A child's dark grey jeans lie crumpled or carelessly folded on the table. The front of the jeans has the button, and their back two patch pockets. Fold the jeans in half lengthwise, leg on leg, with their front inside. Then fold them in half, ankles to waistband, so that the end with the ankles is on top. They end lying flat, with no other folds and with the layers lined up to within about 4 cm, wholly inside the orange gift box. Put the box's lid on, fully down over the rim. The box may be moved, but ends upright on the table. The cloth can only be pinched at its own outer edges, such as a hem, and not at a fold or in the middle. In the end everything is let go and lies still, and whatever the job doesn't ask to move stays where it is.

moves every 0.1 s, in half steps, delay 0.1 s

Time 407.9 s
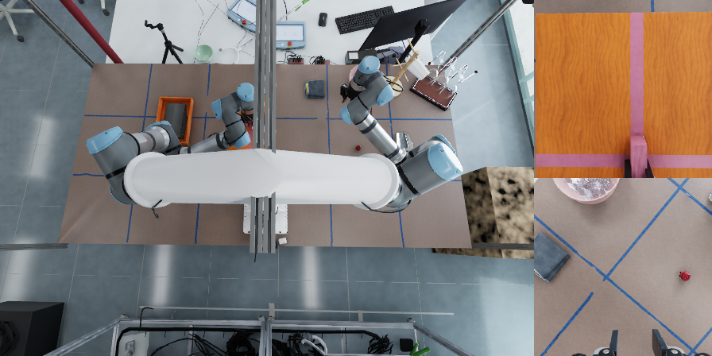C576 R597816426499600500563500422039 L473828403500600500600500496015

L504502501
L504502501
L503502499
hold
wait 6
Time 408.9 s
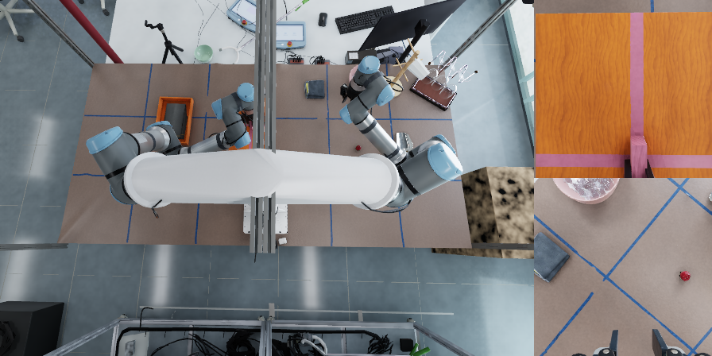C576 R597816426499600500563500422039 L473829403500600500600500496015

L491510511
L461536541
L409576586501500503490
L337618636
L352604620
L287630646499500504490
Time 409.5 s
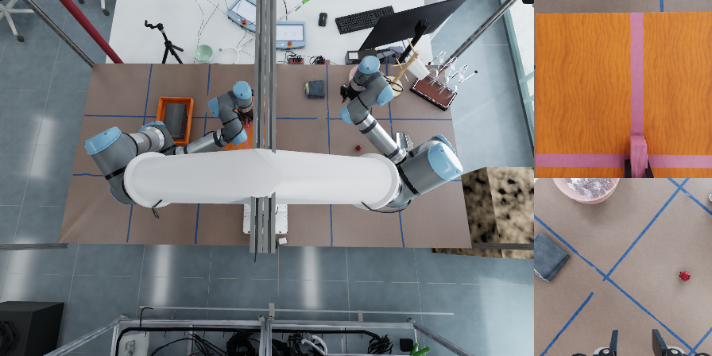C576 R597816426499600500563500422039 L462838414499600500600501496015

L330598610
L256622630
L303594599
L222616613
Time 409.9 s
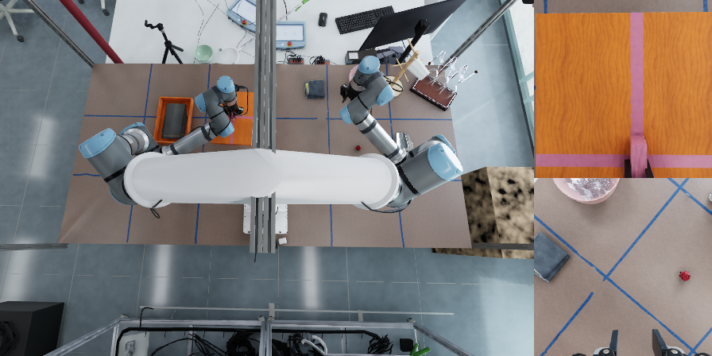C576 R597816426499600500563500422039 L442850427498600500600502495015

L276588583
L195604585
L261576559
L190586550
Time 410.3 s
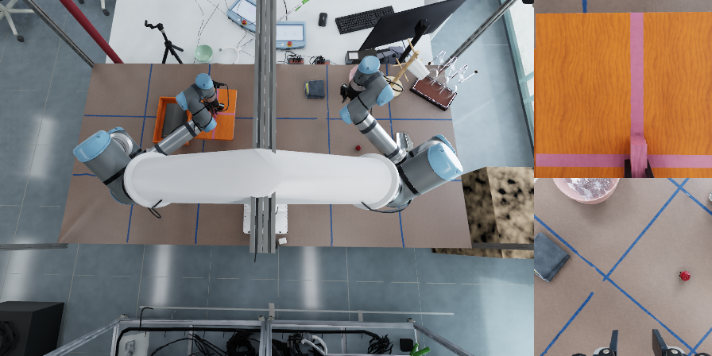C576 R597816426499600500563500422039 L413862438498600500600502495015

L260564532
L208570516499500497490
L276550507
L244552490
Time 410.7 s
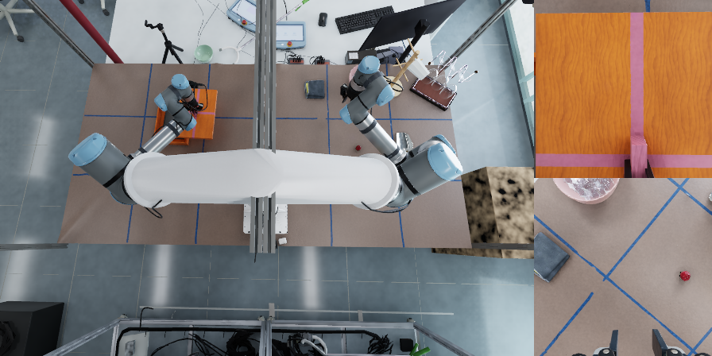C576 R597816426499600500563500422039 L381871443498600500600502495015

L250546477501500496490
L304534477
L340526477
L399516483
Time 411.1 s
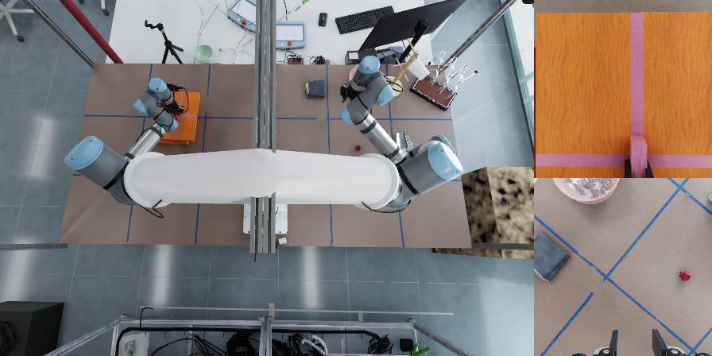C576 R597816426499600500563500422039 L353877442499600500600501495015

L437510489
L464504493
L481502497
L487500498
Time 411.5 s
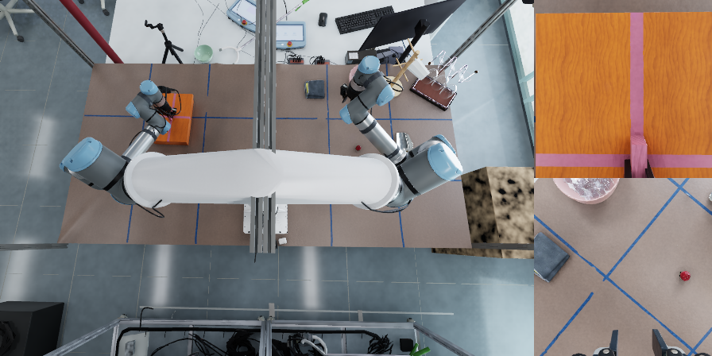C576 R597816426499600500563500422039 L344878440500600500600500495015

L491500499
L493500500
hold
hold
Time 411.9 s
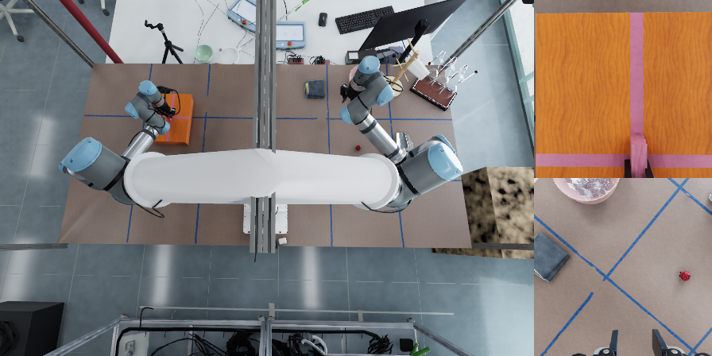C576 R597816426499600500563500422039 L343878440500600500600500495015

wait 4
L503502499
L503504499
L503506499
L503508499
L504508501
L504510501
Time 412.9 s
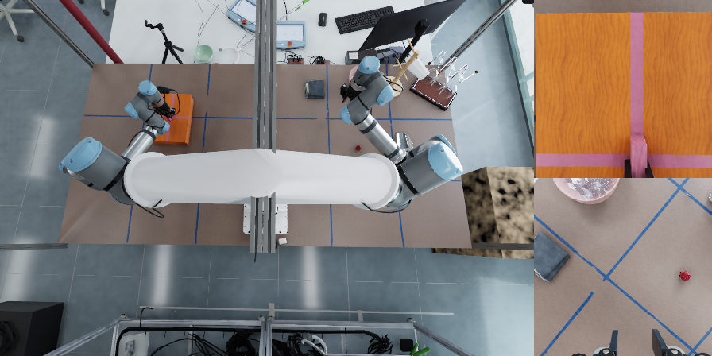C576 R597816426499600500563500422039 L343879440500600500600500495015

L504510501
L503510499
L503510499
L503510499
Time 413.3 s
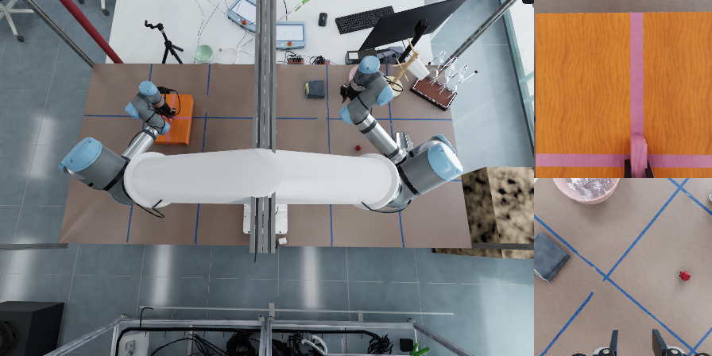C576 R597816426499600500563500422039 L343880440500600500600500495015

L503508499
L503508499
L503508499
L503510499
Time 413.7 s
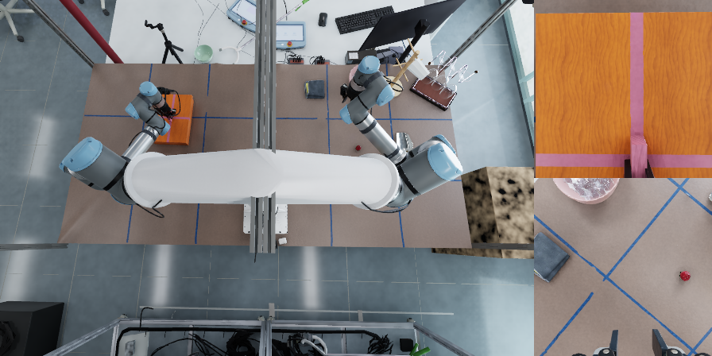C576 R597816426499600500563500422039 L343881440500600500600500495015

L503510499
L503508499
L503508499
L502508501
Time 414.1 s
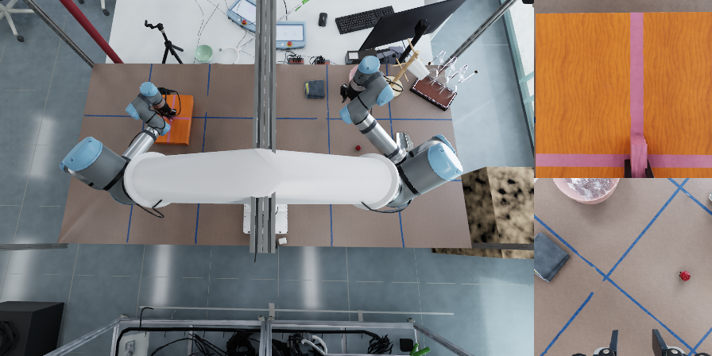C576 R597816426499600500563500422039 L343882440500600500600500495015

L502508501
L502508501
L503508499
L503508499
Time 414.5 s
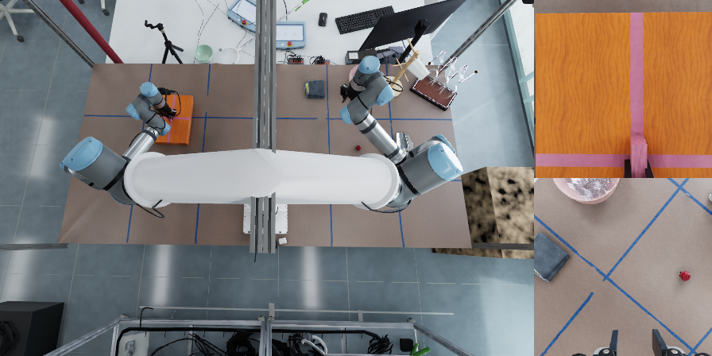C576 R597816426499600500563500422039 L343882440500600500600500495015

L503508499
L503508499
L503508499
L503508499
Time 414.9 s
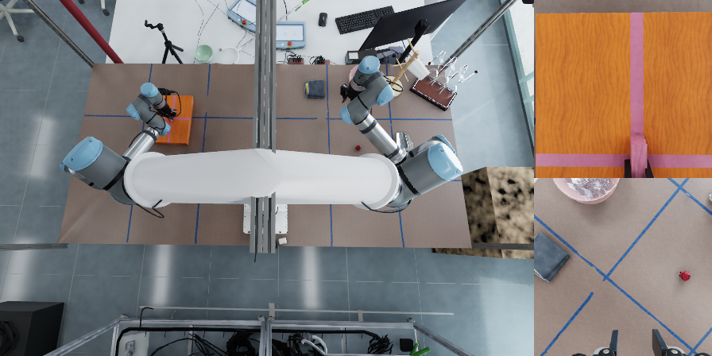C576 R597816426499600500563500422039 L343883440500600500600500495015

L503508499
L503508499
L503508499
L503508499
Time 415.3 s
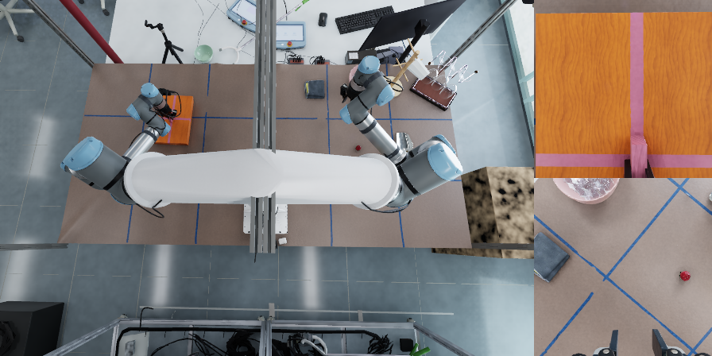C576 R597816426499600500563500422039 L343884440500600500600500495015

L503510499
L502508501
L502506501
L502506501
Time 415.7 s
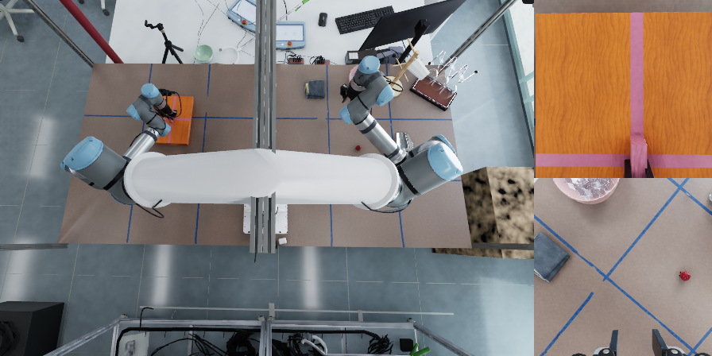C576 R597816426499600500563500422039 L343885440500600500600500495015

L503504499
hold
hold
hold
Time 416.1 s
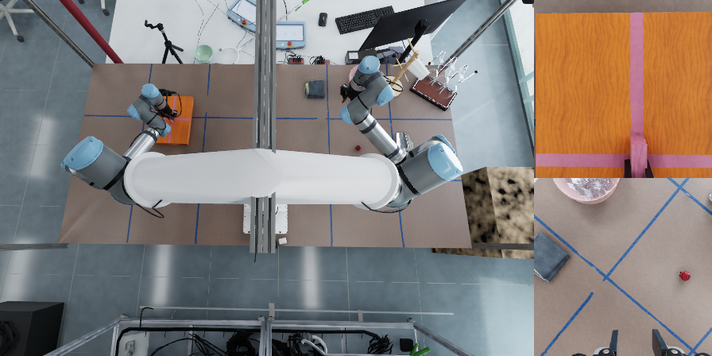C576 R597816426499600500563500422039 L343886440500600500600500495015

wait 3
L500500500502498501529
L500500500502498501529
L500500500502500501529
L498498499500500500529
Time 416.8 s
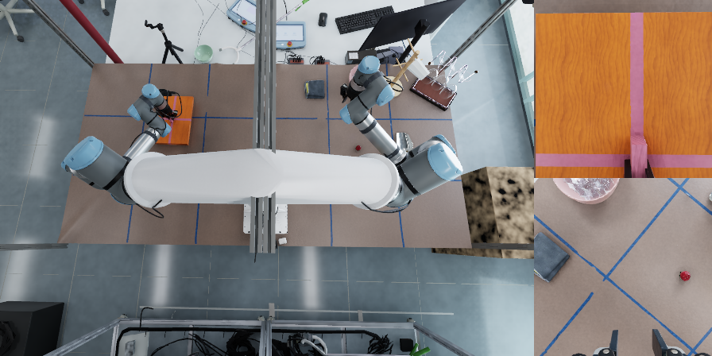C576 R597816426499600500563500422039 L343886440500600500600500496018

L498500499500500500523
L498500499500500500508
hold
hold
